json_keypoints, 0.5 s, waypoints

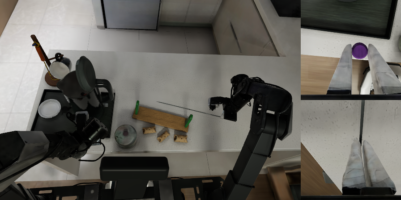R 355 -425 76, 0 -1 -100, 97 -24 0, 3. L 246 175 115, 50 6 -86, 11 -99 -1, 21. Camera -5 -3 871, 48 -9 -87, -2 -100 9
{"right": {"points": [355.5, -424.4, 196.4, 344.1, -422.5, 76.4, 366.1, -428.0, 76.3]}, "left": {"points": [185.1, 167.9, 218.8, 247.7, 155.1, 115.3, 243.4, 195.6, 115.7]}}

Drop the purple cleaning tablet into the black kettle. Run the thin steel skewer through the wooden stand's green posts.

{"right": {"points": [297.9, -570.0, 225.2, 299.8, -572.2, 104.8, 319.0, -577.4, 106.8]}, "left": {"points": [228.8, 245.3, 366.9, 303.2, 221.9, 274.5, 305.7, 251.7, 273.8]}}
